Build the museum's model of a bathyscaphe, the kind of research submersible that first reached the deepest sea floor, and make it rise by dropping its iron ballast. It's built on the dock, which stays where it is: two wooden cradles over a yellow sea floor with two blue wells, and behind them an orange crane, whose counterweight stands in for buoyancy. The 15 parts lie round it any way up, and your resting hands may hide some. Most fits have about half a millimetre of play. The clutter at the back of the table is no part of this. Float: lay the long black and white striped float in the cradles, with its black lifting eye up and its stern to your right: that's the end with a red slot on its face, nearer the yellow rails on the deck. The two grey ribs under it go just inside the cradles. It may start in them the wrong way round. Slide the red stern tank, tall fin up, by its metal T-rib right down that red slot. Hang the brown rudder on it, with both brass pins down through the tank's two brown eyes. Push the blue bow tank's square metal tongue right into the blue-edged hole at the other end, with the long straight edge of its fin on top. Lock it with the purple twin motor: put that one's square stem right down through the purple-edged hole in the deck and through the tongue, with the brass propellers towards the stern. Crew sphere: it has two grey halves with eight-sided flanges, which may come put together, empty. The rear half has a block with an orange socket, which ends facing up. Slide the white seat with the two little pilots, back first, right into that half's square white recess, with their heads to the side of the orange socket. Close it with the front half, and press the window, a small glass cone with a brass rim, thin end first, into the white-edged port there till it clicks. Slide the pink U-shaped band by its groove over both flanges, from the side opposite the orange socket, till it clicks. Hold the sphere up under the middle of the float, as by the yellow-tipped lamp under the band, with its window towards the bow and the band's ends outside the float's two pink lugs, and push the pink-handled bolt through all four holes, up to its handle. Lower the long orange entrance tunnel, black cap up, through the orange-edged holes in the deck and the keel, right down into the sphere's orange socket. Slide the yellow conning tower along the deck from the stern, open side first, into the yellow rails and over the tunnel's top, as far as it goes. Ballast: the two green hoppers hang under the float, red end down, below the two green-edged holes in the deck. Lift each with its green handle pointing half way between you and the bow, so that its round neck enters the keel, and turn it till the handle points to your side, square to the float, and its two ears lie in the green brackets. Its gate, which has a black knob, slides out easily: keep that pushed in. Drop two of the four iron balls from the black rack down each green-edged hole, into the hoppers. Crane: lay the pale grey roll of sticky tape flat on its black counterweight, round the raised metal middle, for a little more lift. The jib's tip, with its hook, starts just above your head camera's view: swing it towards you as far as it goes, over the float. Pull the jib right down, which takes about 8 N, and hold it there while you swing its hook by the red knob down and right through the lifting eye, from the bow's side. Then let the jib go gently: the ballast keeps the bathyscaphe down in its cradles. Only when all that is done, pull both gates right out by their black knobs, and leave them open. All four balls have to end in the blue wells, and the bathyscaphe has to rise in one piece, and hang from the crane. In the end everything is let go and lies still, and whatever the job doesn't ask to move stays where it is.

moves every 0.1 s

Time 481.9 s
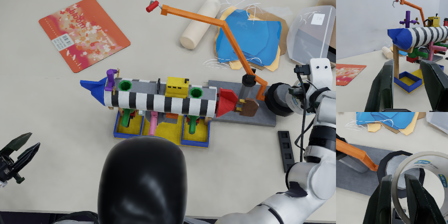C560 R580693375484568572599513510013e570662305 L434680333570480568570502428028e427689265

R488502513500500501500
R491500511501500501500
R492499511
R493497510
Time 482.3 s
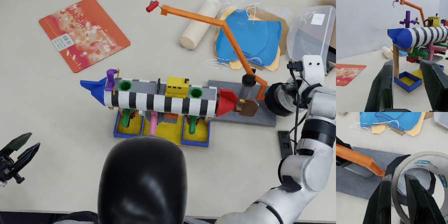C560 R577695378483568571598515510013e567661308 L434680333570480568570502428028e427689265

R493497510502499500500
R493496509
R493496509
R493496508
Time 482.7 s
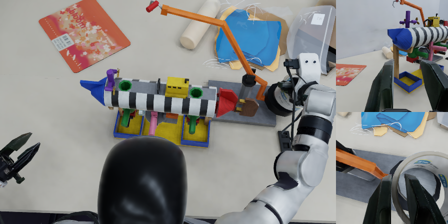C560 R575695380482568571598516509013e565661310 L434680333570480568570502428028e427689265

R495495507
R497495505
R497495505
R496495505
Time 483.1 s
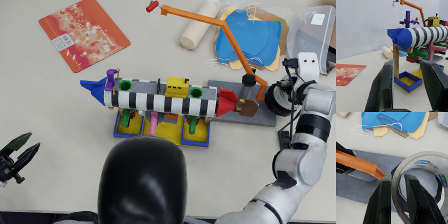C560 R575695381482568571598516509013e565661310 L434680333570480568570502428028e427689265

R497494505
R497494504
R498496503
R498498502
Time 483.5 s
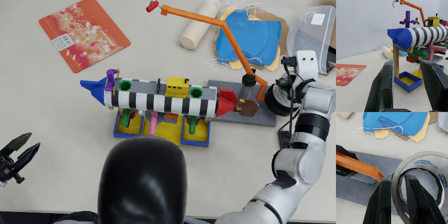C560 R574694382482567572598515510013e564661311 L434680333570480568570502428028e427689265

hold
hold
hold
R499502501502500500500
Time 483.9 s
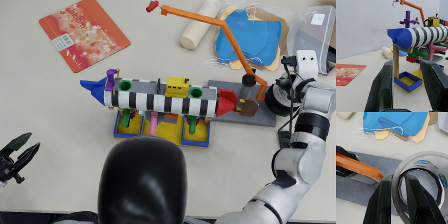C560 R574694382482567572598515510013e565661311 L434680333570480568570502428028e427689265

R499505501
R498505501504500500500
R498504502505500500500
R497504502505499500500
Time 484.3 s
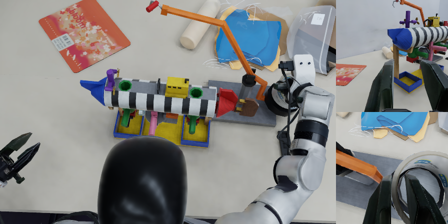C560 R574698382483565574599513511013e566664309 L434680333570480568570502428028e427689265

R498504501504499500500
R499503501503500500500
R498501502
R499501502
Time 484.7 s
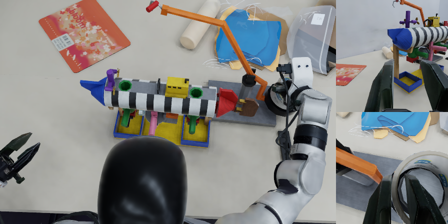C560 R574699382483564575599512512013e566666308 L434680333570480568570502428028e427689265

R499502501
R500503500
R501503499
hold
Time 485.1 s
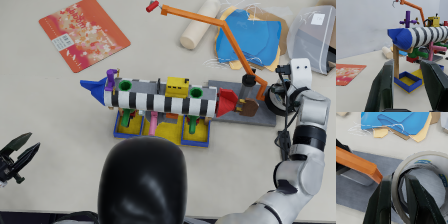C560 R573700382483563575599512512013e566667308 L434680333570480568570502428028e427689265

hold
hold
hold
R500500500501500501518
R500500500500500501518
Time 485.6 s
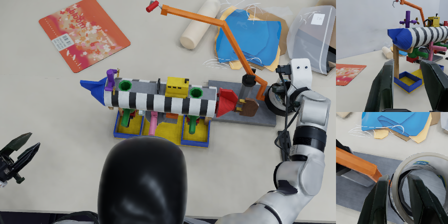C560 R573700382483563576599512512018e566667307 L434680333570480568570502428028e427689265

R500501500500500500511
hold
hold
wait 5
R499484495502499498500
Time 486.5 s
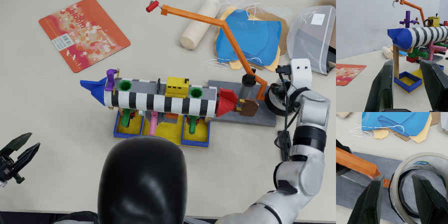C560 R573700382483563576599512512029e567668306 L434680333570480568570502428028e427689265

R498467490504498496500
R487459483510495494500
R478460479514492491500
R474462480518490490500
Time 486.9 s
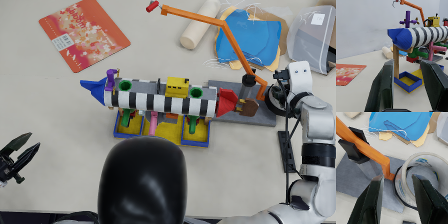C560 R570692375484558580598501519029e573669297 L434680333570480568570502428028e427689265

R476458485520489489500
R482463490520489489500
R486465493520489488500
R491470497519489488500
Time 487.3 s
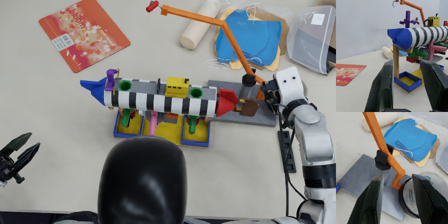C560 R563683371479544587593483531029e576672289 L434680333570480568570502428028e427689265

R494473498519489487500
R497476501518490486500
R498478503517490485500
R500479505517490485500
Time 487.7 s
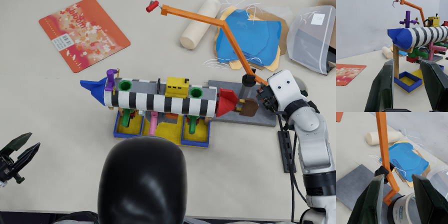C560 R560676371472530591584462539029e577672286 L434680333570480568570502428028e427689265

R501484506515490485500
R502486507514490484500
R502487508514490484500
R501487509514491484511
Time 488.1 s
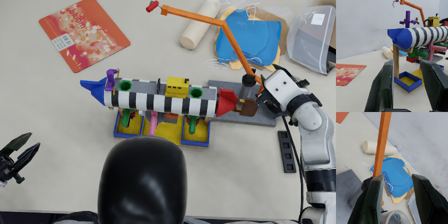C560 R560672374464520591569441541032e576672288 L434680333570480568570502428028e427689265

R500488509513491483511
R498487509512492483506
R497487509512492482500
R494485508511493482500
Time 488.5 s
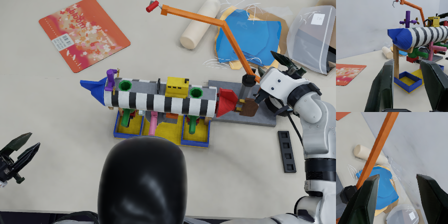C560 R558667378457514589550422537039e575671292 L434680333570480568570502428028e427689265

R492484508511494482500
R485482507511496481500
R481479507511497481500
R469475506511501481500
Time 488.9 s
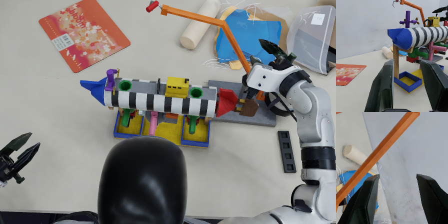C560 R551660381454513588528408528039e573669297 L434680333570480568570502428028e427689265

R461470505512505482500
R460475503510510488500
R466481503508513493500
R473487503506513497500
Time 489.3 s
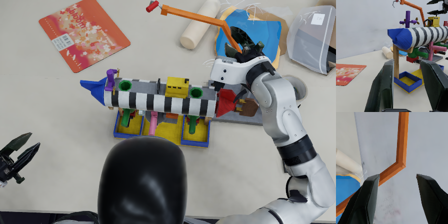C560 R537653382461510591516403517039e571666301 L434680333570480568570502428028e427689265

R482489503505511498500
R488493503504511499500
R490494503503510500500
R491494502503510501500
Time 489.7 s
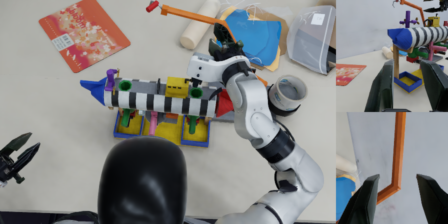C560 R528650383471506596516402511039e566666308 L434680333570480568570502428028e427689265

R495495502503509501500
R497496502502507501500
R498495502502506501500
R497494502502506501500
